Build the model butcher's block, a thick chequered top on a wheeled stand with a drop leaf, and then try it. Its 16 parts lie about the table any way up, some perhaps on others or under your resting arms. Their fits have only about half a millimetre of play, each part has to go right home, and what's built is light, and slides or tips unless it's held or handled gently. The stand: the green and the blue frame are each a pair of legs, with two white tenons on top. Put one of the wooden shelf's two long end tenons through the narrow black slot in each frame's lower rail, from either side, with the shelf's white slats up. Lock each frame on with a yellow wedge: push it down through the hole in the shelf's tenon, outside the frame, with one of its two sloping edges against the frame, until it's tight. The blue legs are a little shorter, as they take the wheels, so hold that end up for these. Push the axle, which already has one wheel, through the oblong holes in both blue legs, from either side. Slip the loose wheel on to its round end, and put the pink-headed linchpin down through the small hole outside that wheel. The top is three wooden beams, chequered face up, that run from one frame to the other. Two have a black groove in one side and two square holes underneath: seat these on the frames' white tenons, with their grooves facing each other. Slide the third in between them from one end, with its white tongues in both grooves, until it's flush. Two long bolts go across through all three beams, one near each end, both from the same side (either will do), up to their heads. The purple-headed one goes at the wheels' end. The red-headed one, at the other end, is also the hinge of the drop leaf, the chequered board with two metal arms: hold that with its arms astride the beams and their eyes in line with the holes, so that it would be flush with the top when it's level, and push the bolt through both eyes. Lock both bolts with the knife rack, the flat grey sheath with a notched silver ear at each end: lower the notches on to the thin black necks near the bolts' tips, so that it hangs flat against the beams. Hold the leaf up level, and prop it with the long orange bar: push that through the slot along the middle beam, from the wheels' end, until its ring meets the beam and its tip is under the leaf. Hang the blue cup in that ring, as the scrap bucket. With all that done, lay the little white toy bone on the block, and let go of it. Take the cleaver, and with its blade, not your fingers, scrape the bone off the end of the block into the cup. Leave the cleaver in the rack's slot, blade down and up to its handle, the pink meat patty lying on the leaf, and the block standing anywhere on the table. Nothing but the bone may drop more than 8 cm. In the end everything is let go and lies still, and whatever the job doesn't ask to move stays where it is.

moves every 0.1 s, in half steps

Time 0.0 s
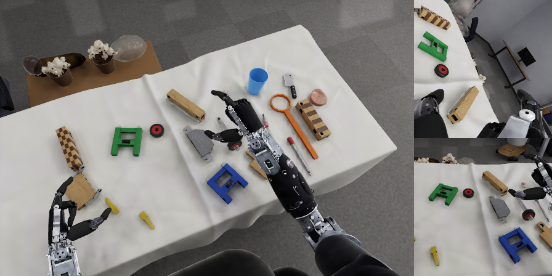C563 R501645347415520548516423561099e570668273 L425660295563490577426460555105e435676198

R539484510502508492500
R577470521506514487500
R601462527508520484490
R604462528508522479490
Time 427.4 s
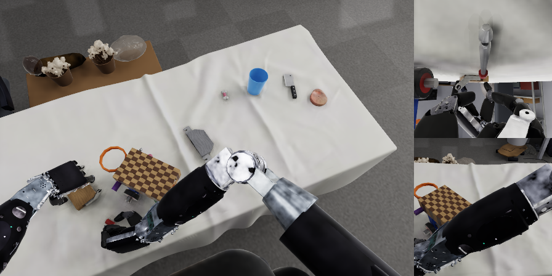C563 R437678279422547542453501412022e518617298 L406683304489599511574500567073e400616233

L498508499
L498508499
L500510500
L501510498
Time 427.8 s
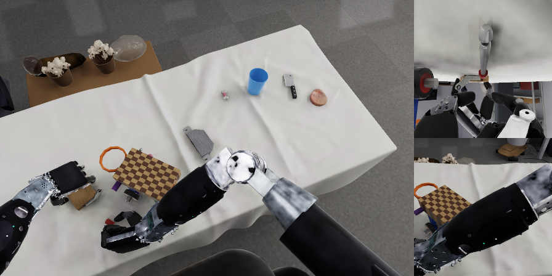C563 R437678279422547542453501412022e518617298 L406684304489599511574500567073e401616234

L499508498
L498506499498502499489
L500504500498502499489
L501502498498500499460
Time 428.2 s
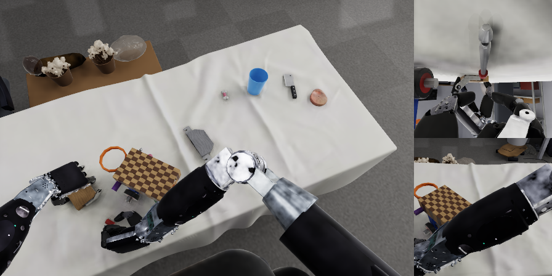C563 R437678279422547542453501412022e518617298 L406685304490599511574501567066e401617234

L501500498500500500460
L501500498500500500460
L501500498500500500460
L501500498500500500460
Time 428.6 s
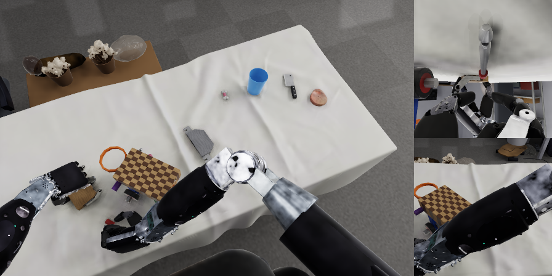C563 R437678279422547542453501412022e518617298 L406685304490599511575500567062e401617234

hold
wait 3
L499486498
L501472498
L503450495
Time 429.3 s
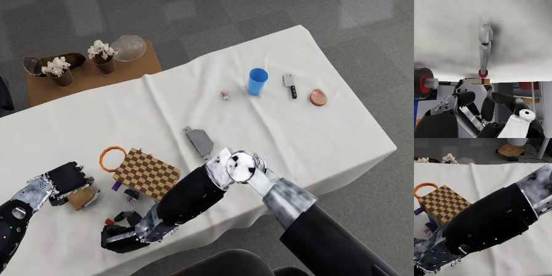C563 R437678279422547542453501412022e518617298 L406682303489599510574501567062e400615232

L506438491
L501460496
L502486501
L502496501
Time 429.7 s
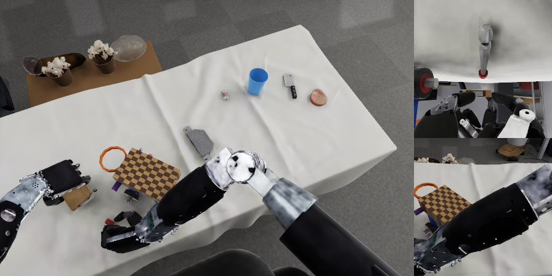C563 R437678279422547542453501412022e518617298 L407676302489599511574501567062e399611230

L499496502
L499496502
L501496502
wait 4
R504472501498502499500
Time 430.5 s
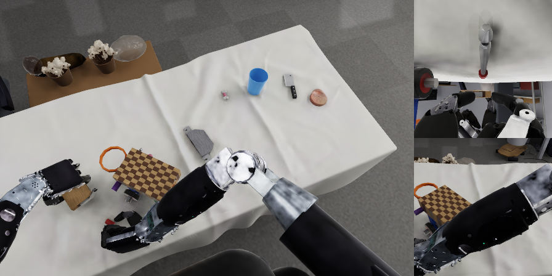C563 R437677279423548542453501412023e518616298 L407675302490599511575501567062e399611230

R506444502496502501500
R511440507488512499500
R516450508479522494500
R520454510475524493500
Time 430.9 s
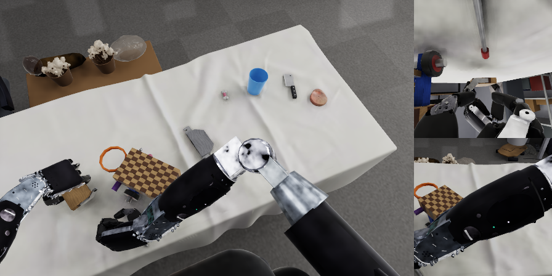C563 R440666280429555544443492418023e523611301 L407675302490599511574501567062e399611230

R522454510473526493500
R522454510470530494500
R522456510469532494500e526480511
R524458511465532491500e526482511
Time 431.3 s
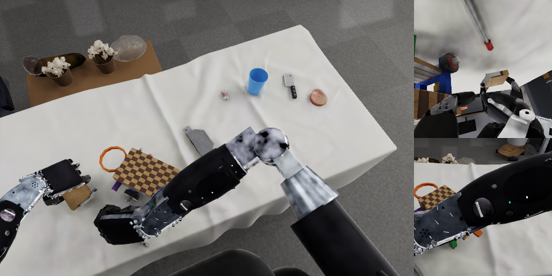C563 R445657282443570544425479437023e529608304 L407675302490599511574501567062e399611230

R526456511466532489500
R528458510464536488500
R528460510460538487500
R529462508458536485500
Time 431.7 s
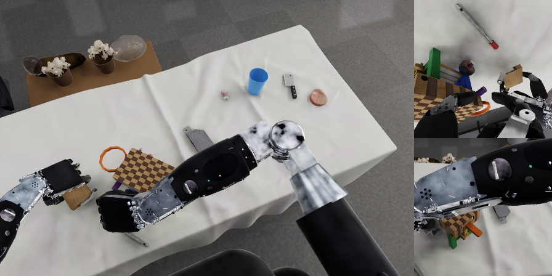C563 R451648283463587533409474467023e534607306 L407675302490599511574501567062e399611230

R531464508457536484500
R531464508455538484500e523478506
R533464509455540482500e524468504
R531460515458538480500
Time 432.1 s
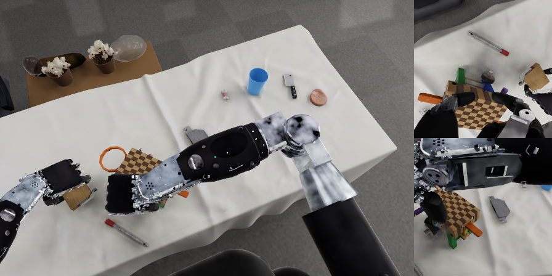C563 R458641284483598508402482503023e540604307 L407675302490599511574501567062e399611230

R532462513454538479500
R532466511450538478500e528480503
R535468509448538478500e531472502
R533466515450538476500
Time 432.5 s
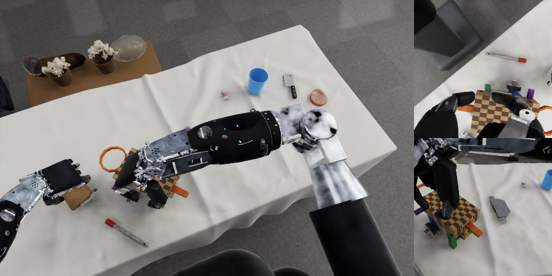C563 R466633285498596472406507532023e545601308 L407675302490599511574501567062e399611230

R534466513446536477500
R534468511444534479500
R536470512444532479500e537486501
R537470510442532478500e541478501
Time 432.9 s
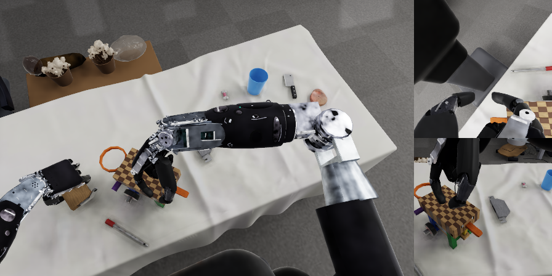C563 R473626286501574433419540543023e553602309 L407675302490599511574501567062e399611230

R536470514446532477500
R538474512442530478500
R540476513439528482500
R542480513438526484500e553502495
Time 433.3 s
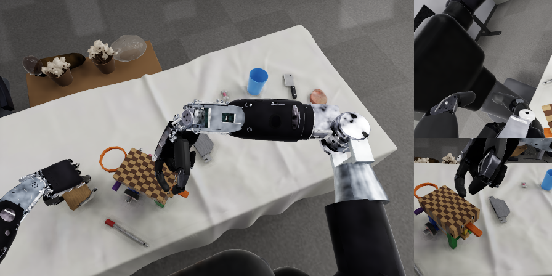C563 R481620288493537407436570533023e562605309 L407675302490599511574501567062e399611230

R544482514438524486500e556492492
R545488518442524485500
R547494519440524486500
R546506522440522490500 L510460501499494487490
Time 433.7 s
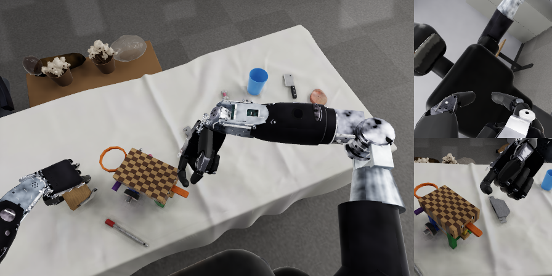C563 R491617291479493402447585506023e574608307 L408674302492599510574499567062e399611229

R543514524440522492500e550506484 L522420502501488473490
R537526524439522494500e541504484 L523398506505484466490
R535534526444520493500 L526396503504482462490
R527540524443518497500 L532396504505480456490
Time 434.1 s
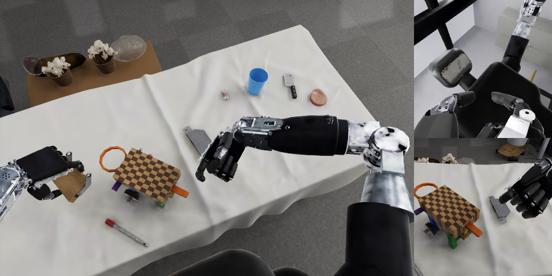C563 R498621296464453419448582475023e582612304 L414653303518598512561479576062e397606224

R521544522444520502500 L536398503507478452490
R515548521446518502500 L552412506505476450490
R514550518448516501500 L568422508504474447490
R511550520451518504500 L585442508504474445490e493518486
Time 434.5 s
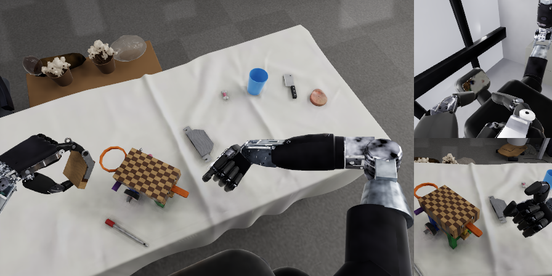C563 R501630301457426449442566453023e586621301 L427634305551583523533457584063e396604220

R509550519453518506500e513572474 L594458506504474445490e494528490
R509548519452518508500e512578470 L600482506503476441490
R509550519455518507500 L604490507503476441490
R509550519461516508500 L610502506502476445490
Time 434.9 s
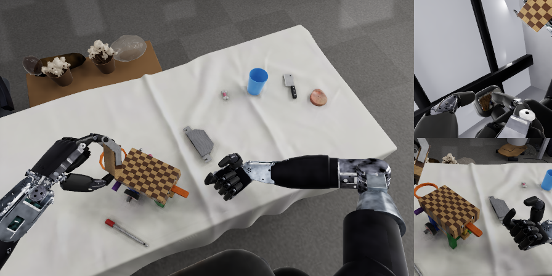C563 R503638304457412479433547443023e587633297 L445629307574557537498448585063e396609220

R509548521464516509500e503574457 L612506507502476445490
R509550521464516509500 L612510505502480447490
R509550519466516510500 L612510505501480449490
R507548519471514509500 L612512507500482452490e542598559
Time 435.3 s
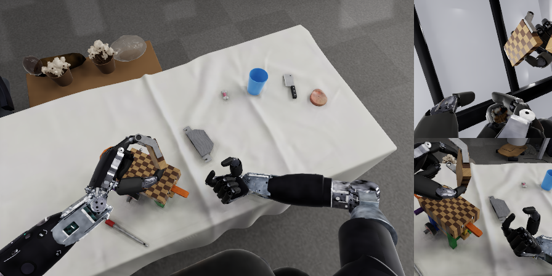C563 R505649309463407509423525442023e587647288 L471629309581520554459454579063e400624230

R507548519471512507500 L614514506501484457490e561610560
R505528512482506504500 L602518504502486461490
R500500500500500500500 L500500500500500500490
R500500500500500500500 L500500500500500500490
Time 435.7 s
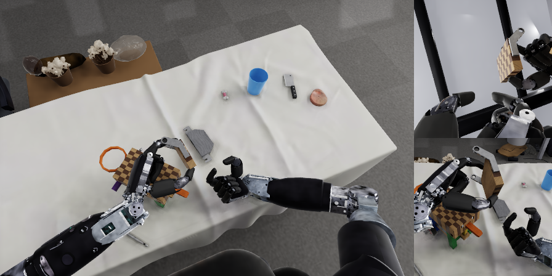C563 R506649310466407514421520442023e587650286 L483631310580507559447461575063e407636237

R499512502 L511496505504492491490
R500506500 L524508496497502495490
hold
hold
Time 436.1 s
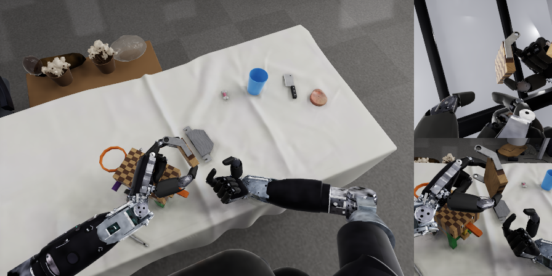C563 R506650310466407515421519442023e587650286 L485631310580504560445462575063e409638238

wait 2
L511484513509520490490
L523468529520542480490
L525462538522548479490
Re501526473 L527462538520548478490
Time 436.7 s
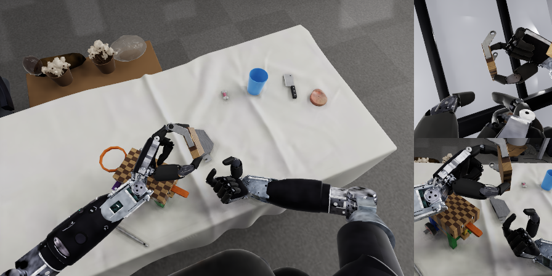C563 R506650310466407515421519442023e587650286 L489625315592489537461459583063e413637244

R498482501502504499500e507522473 L517476523511524489490
R499462502500508500500 L506492508
R488464513510526494500
R478478521517544490500
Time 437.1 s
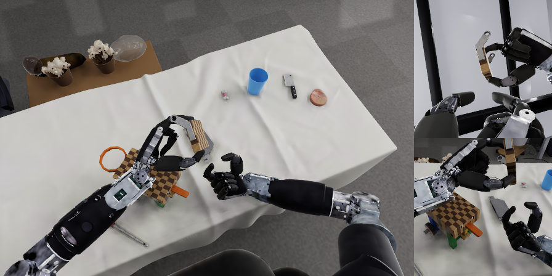C563 R504645312465408516414526457023e588653283 L491623318595482527468457584063e416637247

R473480524515544490500e479536476
R473480524515544490500e474540472
R483478516507526496500
R488472507
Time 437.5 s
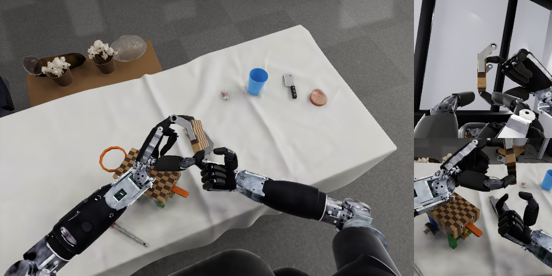C563 R499641316464408516408533480023e584657280 L491622318595482527468457584063e416637247

R494482507
R499494504
hold
hold
hold
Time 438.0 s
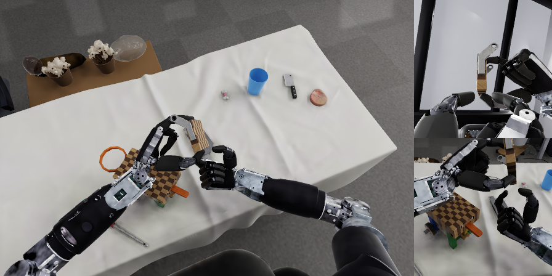C563 R498639316464408516408533480023e584657281 L491622318595482527468457584063e416637247

hold
hold
hold
hold
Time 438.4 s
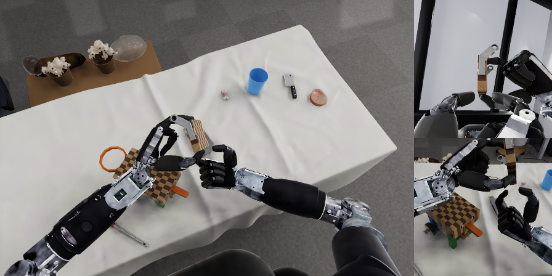C563 R498639316464408516408533480023e584657281 L491622318595482527468457584063e416637247

hold
R498492501
R495488503
R495484503
R495486503
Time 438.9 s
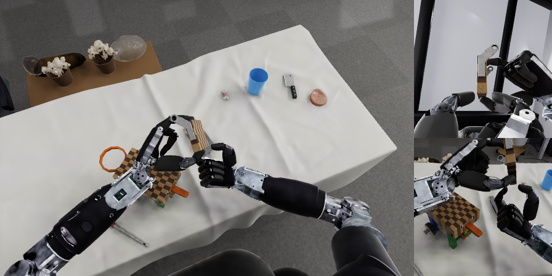C563 R498637317463408516408533480023e583657281 L491622318595482527468457584063e416637247

R495486503501500502500e491510494
R497490503e492514490
R499494502
R498494499
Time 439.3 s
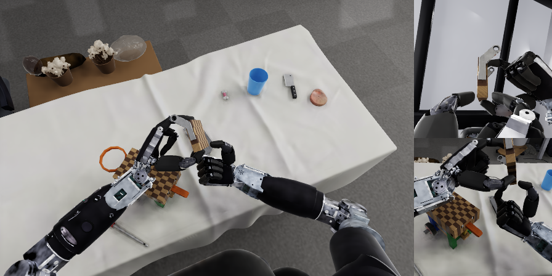C563 R497635317464408516408533480023e582658280 L491622318595482527468457584063e416637247

R498492501
R498490501
R498488501
R498490501e492512492
